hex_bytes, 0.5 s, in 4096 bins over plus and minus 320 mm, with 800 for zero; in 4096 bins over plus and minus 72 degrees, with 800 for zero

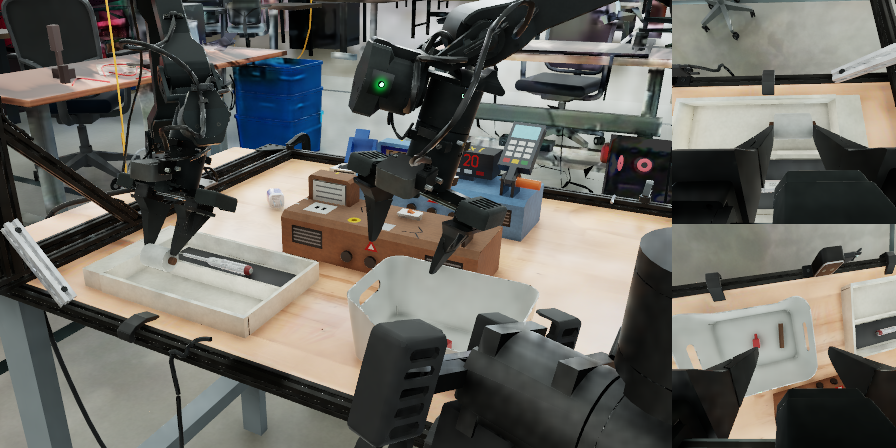R 77 298 650, -26 97 -3, -76 -18 63, 79. L -244 358 798, -24 87 -43, -87 0 49, 41. Camera 426, 0 38 92, 100 1 0

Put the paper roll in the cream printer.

800800800800800800003853800773800800800FFF
